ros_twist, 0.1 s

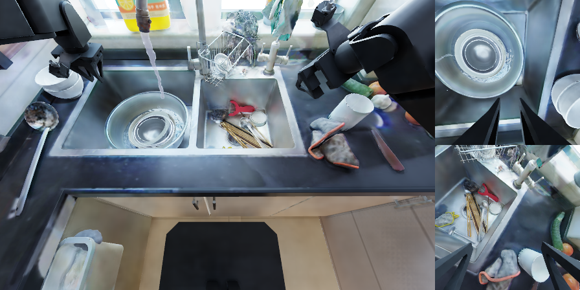R 560 -213 403, 61 5 -79, 51 -79 34, 99. L 646 396 319, -2 8 -100, 3 100 8, 27. Base. Camera 217 24 655, 50 0 -87, 0 -100 0

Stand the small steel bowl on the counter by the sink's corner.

right_twist: {linear: {x: 0.000, y: 0.000, z: 0.000}, angular: {x: 0.00, y: 0.00, z: 0.00}}
right_gripper: {position: 0.099}
left_twist: {linear: {x: -0.052, y: -0.059, z: -0.167}, angular: {x: -0.08, y: -0.01, z: 0.06}}
left_gripper: {position: 0.028}
cmd_vel: {linear: {x: 0.000, y: 0.000}, angular: {z: 0.00}}
